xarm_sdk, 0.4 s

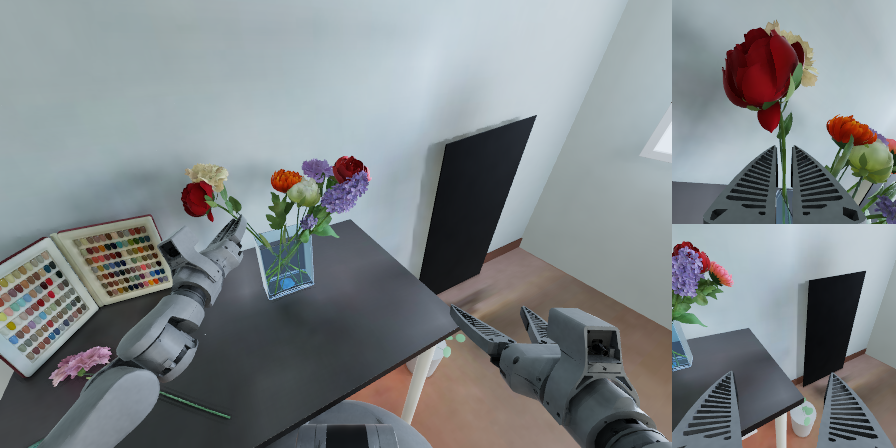R 215 -258 197, 93 0 -36, -1 -100 -2, 119. L 456 269 241, 100 -5 1, -4 -87 49, 18. Base. Camera -117 23 602, 84 0 -54, 0 -100 0
right.set_servo_cartesian([214.9, -258.1, 196.6, -176.8, -69.2, -3.7])
right.set_gripper_position(844)
left.set_servo_cartesian([455.7, 269.1, 240.7, 89.0, -60.5, 88.3])
left.set_gripper_position(131)
base.move(0.0, 0.0, 0.0)

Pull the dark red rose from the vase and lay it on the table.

right.set_servo_cartesian([215.1, -258.1, 196.6, -176.8, -69.1, -3.7])
right.set_gripper_position(843)
left.set_servo_cartesian([463.9, 270.6, 240.6, 88.9, -60.6, 88.6])
left.set_gripper_position(85)
